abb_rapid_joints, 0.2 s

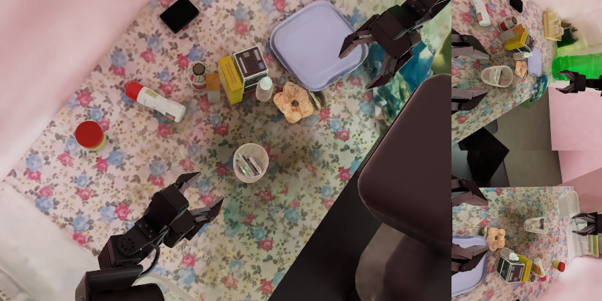R joints -34 -100 87 -130 -34 -3 20, 215 -246 185, 19 67 -72, 96 -26 0, 70. L joints -14 56 -43 -108 20 5 -60, 309 108 185, -16 -82 -55, -98 19 1, 52. Camera 205 189 1199, 12 -16 -98, -81 -59 0
T_ROB_R: MoveAbsJ [-33.8,-99.8,87.3,-130.1,-34.2,-2.9,20.2], vmax, fine, tool0;
T_ROB_R: g_MoveTo 69.6;
T_ROB_L: MoveAbsJ [-13.9,56.4,-42.7,-108.2,20.2,4.7,-59.8], vmax, fine, tool0;
T_ROB_L: g_MoveTo 51.8;

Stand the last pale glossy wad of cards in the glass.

Stop;
